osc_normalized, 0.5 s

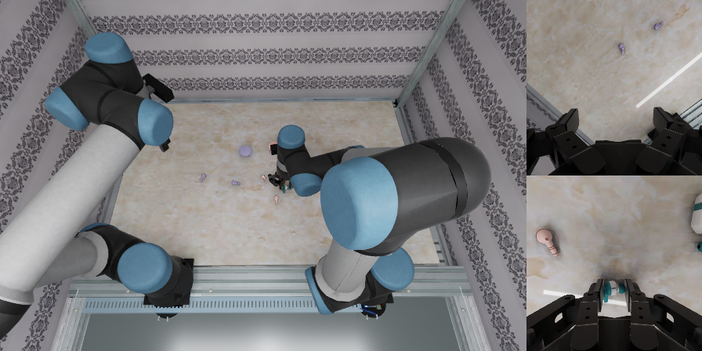R 324 -73 26, -1 -1 -100, 17 -99 1, 24. L 328 311 306, -2 2 -100, -66 -75 0, 85. Camera -155 -2 951, 49 1 -87, 0 -100 -2

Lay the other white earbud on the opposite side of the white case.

[0.089, -0.063, 0.218, 0.012, -0.014, -0.051, 0.99, 0.000, 0.000, 0.000, 0.000, 0.000, 0.000, -1.00]
